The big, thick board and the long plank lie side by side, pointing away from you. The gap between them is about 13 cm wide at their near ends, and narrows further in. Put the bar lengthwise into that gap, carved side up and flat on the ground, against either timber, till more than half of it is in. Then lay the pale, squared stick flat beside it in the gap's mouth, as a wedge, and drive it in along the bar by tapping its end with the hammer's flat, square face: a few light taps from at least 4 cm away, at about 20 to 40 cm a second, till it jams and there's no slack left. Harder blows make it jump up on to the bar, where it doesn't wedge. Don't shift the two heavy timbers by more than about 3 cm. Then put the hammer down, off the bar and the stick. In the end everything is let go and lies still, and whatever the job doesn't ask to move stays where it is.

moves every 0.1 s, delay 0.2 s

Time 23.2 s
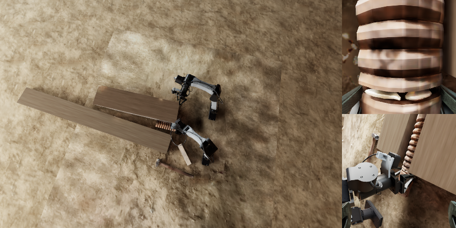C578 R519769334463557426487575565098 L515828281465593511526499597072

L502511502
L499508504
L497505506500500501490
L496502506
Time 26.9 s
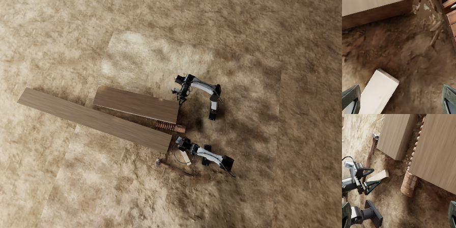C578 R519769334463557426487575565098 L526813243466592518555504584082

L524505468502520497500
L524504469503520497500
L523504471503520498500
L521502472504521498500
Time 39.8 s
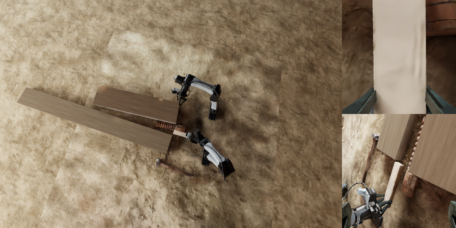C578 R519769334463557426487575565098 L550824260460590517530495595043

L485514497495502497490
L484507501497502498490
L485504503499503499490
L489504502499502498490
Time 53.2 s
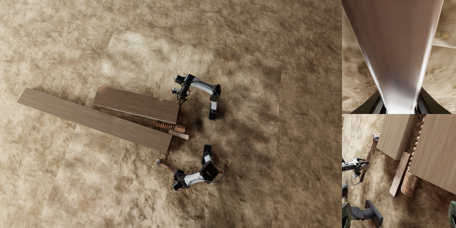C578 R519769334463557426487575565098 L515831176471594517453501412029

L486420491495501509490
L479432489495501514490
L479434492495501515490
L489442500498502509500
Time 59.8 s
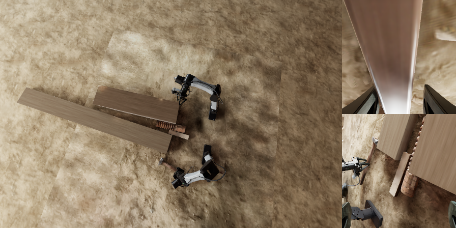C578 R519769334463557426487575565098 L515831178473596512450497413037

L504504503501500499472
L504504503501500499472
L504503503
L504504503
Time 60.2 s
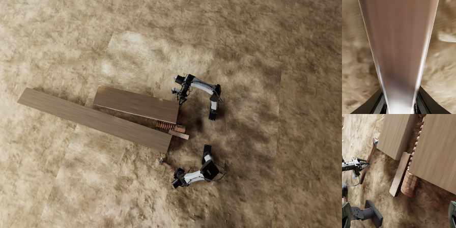C578 R519769334463557426487575565098 L516831178474596512450497413029

L504503503
L504503503
L504503503
L504503503
L504503502
L503503502
L503503503
L503503503
L503503502
L503503502
L503503502
L503503502
L503503502
L503503502
L503500502
L503496502
L503487502
L502477502
L501464502
L493450496497501504490
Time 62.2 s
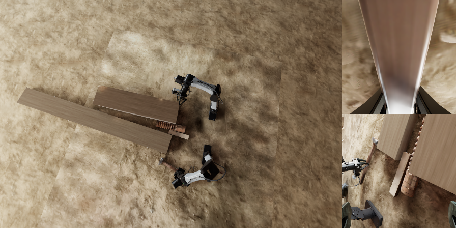C578 R519769334463557426487575565098 L516831178474596512450497413029

L485437491495501508490
L478428489494501512490
L470436488494501516490
L467435492495503518490
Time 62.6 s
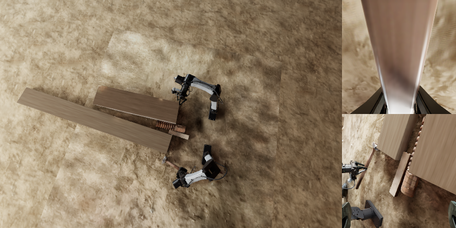C578 R519769334463557426487575565098 L525825182489598516451509413029

L471433498497504517490
L474436505497509517490
L472440510495514519490
L472449518495520519490
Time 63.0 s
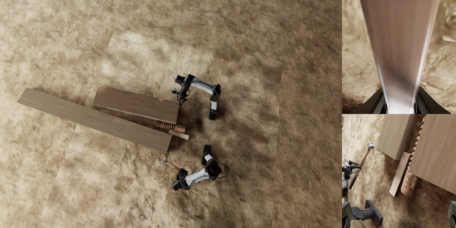C578 R519769334463557426487575565098 L524816180490598515450508414029

L475456523496524518490
L476460525497527517490
L478462526497528517490
L479463528497528517490
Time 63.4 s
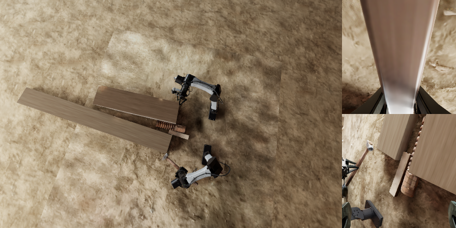C578 R519769334463557426487575565098 L523811186490598514434504425029

L480464529498528517490
L483466531499527516490
L485469531499527515490
L486470532499527514490
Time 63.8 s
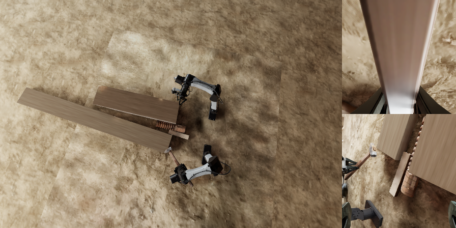C578 R519769334463557426487575565098 L521809193491599514415500447029

L489472533500527513490
L490473534501527512490
L491474534501527512490
L492474534502527512490
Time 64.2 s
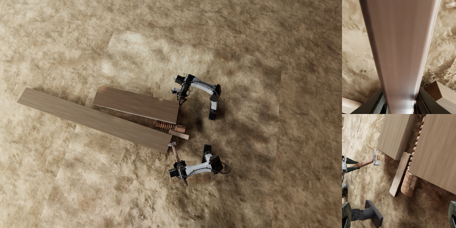C578 R519769334463557426487575565098 L520807200492599513405497469029

L494474534502527512490
L496474534503527511490
L497475534503527511490
L498475534504526511490
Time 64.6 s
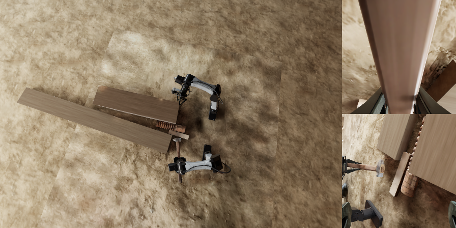C578 R519769334463557426487575565098 L521807209495599513400495501029

L498476534504526511490
L500476535504526510490
L500477535504527509490
L501477535504527509490
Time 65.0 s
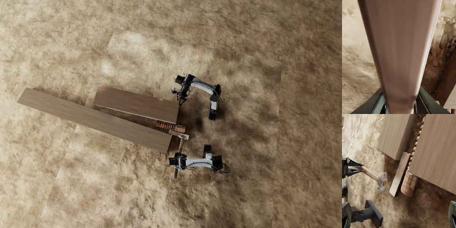C578 R519769334463557426487575565098 L522806216497599513403494525029

L500477534505526509490
L500476534505526509490
L500476534505526509490
L499476535505526509490
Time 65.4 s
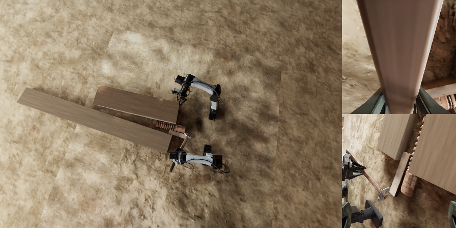C578 R519769334463557426487575565098 L524806226501599512416494554029

L499475535505526509490
L500475534506526509490
L500474534506526509490
L501474534506526509490
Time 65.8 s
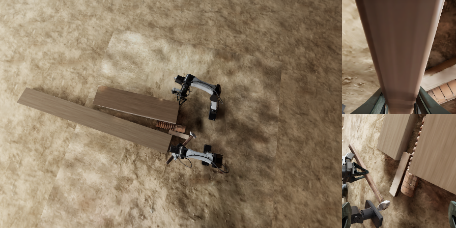C578 R519769334463557426487575565098 L526806233503599510432495573029

L503474535507526509490
L503473535507526509490
L504473534507526508490
L504472534507526508490
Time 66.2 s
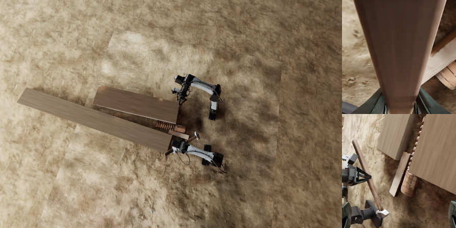C578 R519769334463557426487575565098 L530806242506600508459495591029

L504473534507526508490
L504474535507526508490
L505475535507526507490
L505475534507526506490
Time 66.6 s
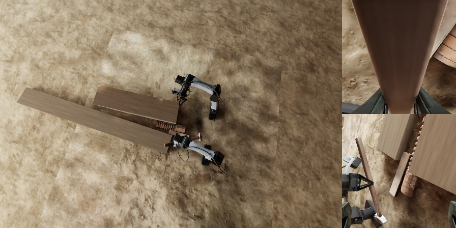C578 R519769334463557426487575565098 L534805250506600506486495599029

L505476534507526505490
L506479534506526505490
L507480535506526504490
L509480534506525504490
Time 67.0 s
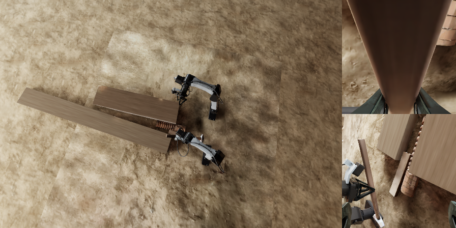C578 R519769334463557426487575565098 L538803258506600505514494599029

L509479534506525504490
L511479533506526504490
L512480533506526504490
L513480532506526504490
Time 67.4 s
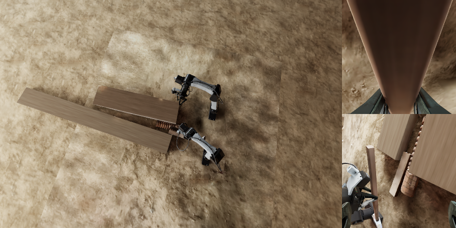C578 R519769334463557426487575565098 L543803266507600503541494591029

L513480532505526503490
L513480532505526503490
L513480532506525503490
L513480532506525503490
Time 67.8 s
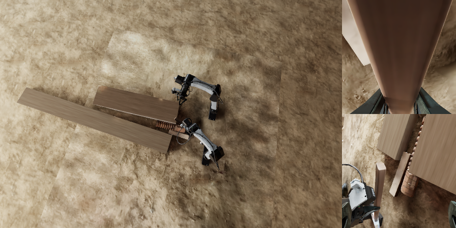C578 R519769334463557426487575565098 L549802274508600501565494576029

L514480532505526503490
L514480532505526503490
L514481531505526503490
L514481530506525503490
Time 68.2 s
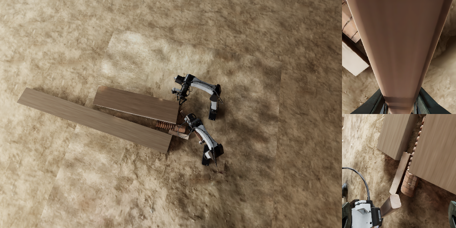C578 R519769334463557426487575565098 L555802282508600498583494555029

L514482530506525503490
L510491526506520503490
L506497521505516503490
L502497516505510503490
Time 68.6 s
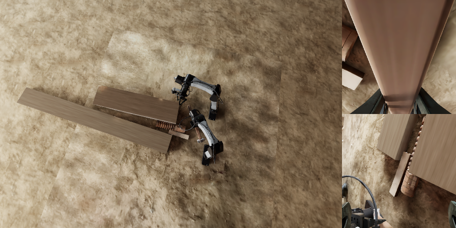C578 R519769334463557426487575565098 L561802289508600497595493531029

L500499511504505503490
L500501507504502502490
L499502505503501502490
L500500505502501502490
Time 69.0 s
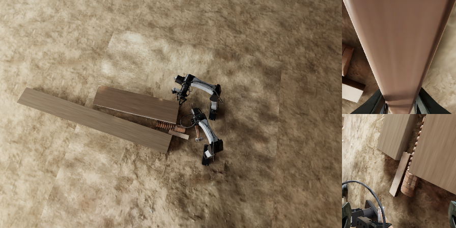C578 R519769334463557426487575565098 L562805293507600498597493521029

L499499505503501502490
L499499506503500502490
L499499506503500502490
L499498506503500502490
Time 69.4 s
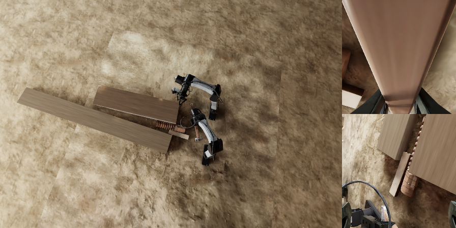C578 R519769334463557426487575565098 L562809293507600498598494521029

L499496506503500502490
L499493506503500502490
L499491506503500502490
L499490507503500502490
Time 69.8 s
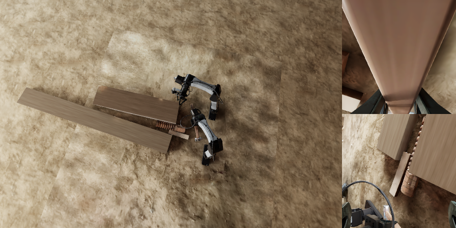C578 R519769334463557426487575565098 L562811292507600498598494520029

L499490507503500502490
L499490507503500502490
L499490507503500502490
L498491506503500501490
L497491506503500501490
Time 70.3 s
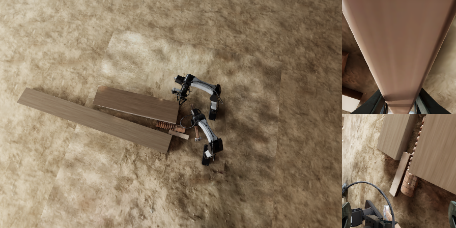C578 R519769334463557426487575565098 L563811292507600498598494520029

L498492505
L499494502
L499496500
L500497500
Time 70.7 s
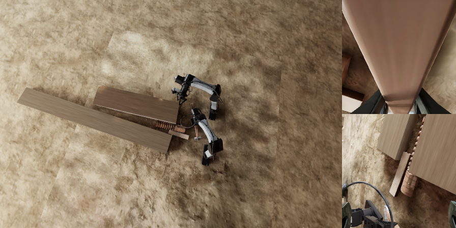C578 R519769334463557426487575565098 L562809294506600500598494520029

L500498501
L499498501
hold
hold
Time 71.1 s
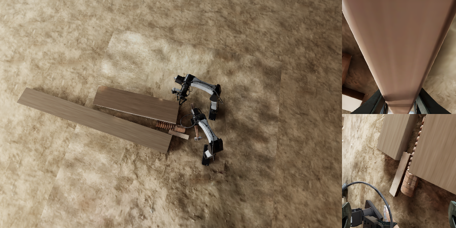C578 R519769334463557426487575565098 L562809294506600500598494519029

L498499498
L495500495
L496500496502523500490
L497500496503547500490
L499500496503567500490
L499500497504576500490
L499500497502533500490
L498500497500489501490
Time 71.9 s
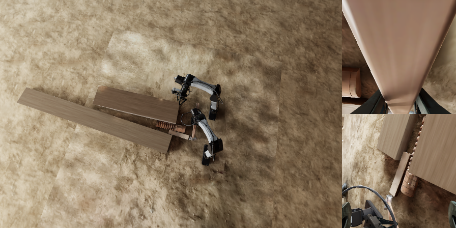C578 R519769334463557426487575565098 L562809294506600499597494478029

L498500497498451501490
L498500497497431501490
L491500499498445501490
L483501501499464501490
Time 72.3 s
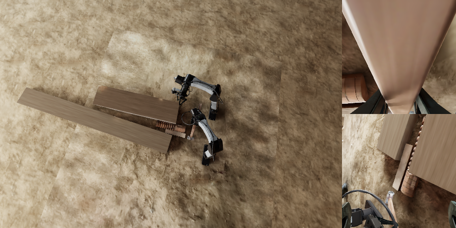C578 R519769334463557426487575565098 L562809294507600499598493480029

L484501502501505501490
L489502502502538501490
L495506500501562501490
L496507499501574501490
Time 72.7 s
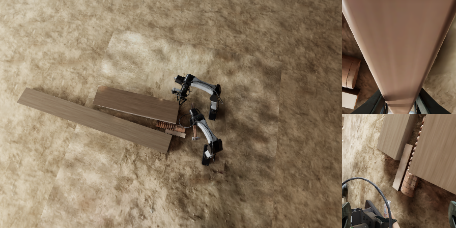C578 R519769334463557426487575565098 L559807294505600502600494507029

L496507499499532500490
L497507499497488500490
L496507500496451500490
L496507499495431499490
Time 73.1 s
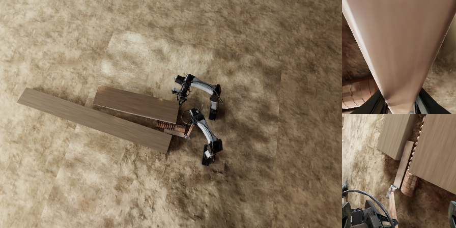C578 R519769334463557426487575565098 L559807295506600501590495457029

L489507502496445499490
L481507504497464500490
L483508504498505500490
L490508501499538500490
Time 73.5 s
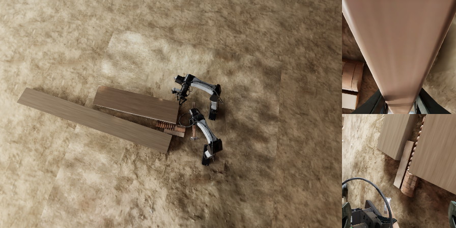C578 R519769334463557426487575565098 L557807295505600502600494507029

L496509498499562501490
L497508498500574501490
L496508498499532500490
L496508498497488500490
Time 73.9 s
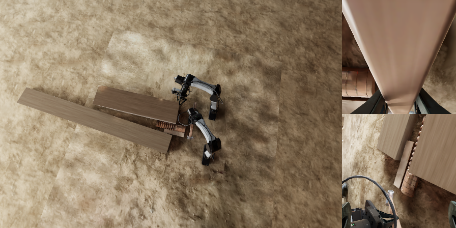C578 R519769334463557426487575565098 L555807296506600502597495477029

L496508499496451500490
L496508499495431499490
L490508501496445500490
L485508503496464500490
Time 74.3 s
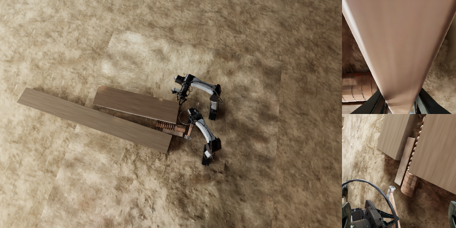C578 R519769334463557426487575565098 L555807296506600502596495472029

L482508503497481500490
L486509501497490500490
L492509498498518500490
L496509498499544500490
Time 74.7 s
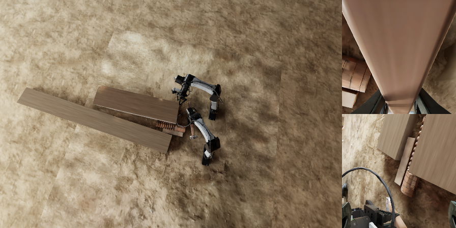C578 R519769334463557426487575565098 L552807297505600503599495515029

L497508498500565501490
L497508498500575501490
L497509498498533500490
L496509498497488499490
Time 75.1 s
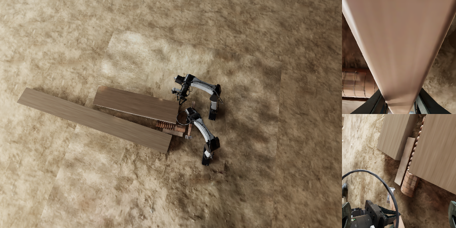C578 R519769334463557426487575565098 L551807297505600503597496477029

L494509501496453501490
L494508501495432501490
L491509501496445501490
L488508502497464501490
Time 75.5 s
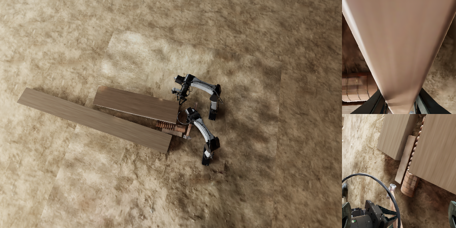C578 R519769334463557426487575565098 L552807296507600501598494480029

L486508503497482501490
L484509503498490501490
L485509501497494500490
L489509499497496500490
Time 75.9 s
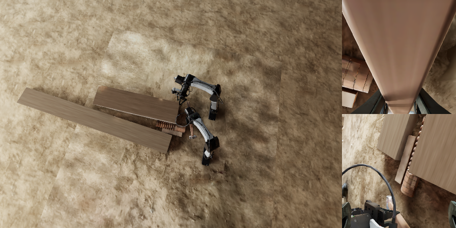C578 R519769334463557426487575565098 L550807298506600503599494515029

L493509499498521500490
L496509498499545501490
L496509498500566501490
L496509498500576501490
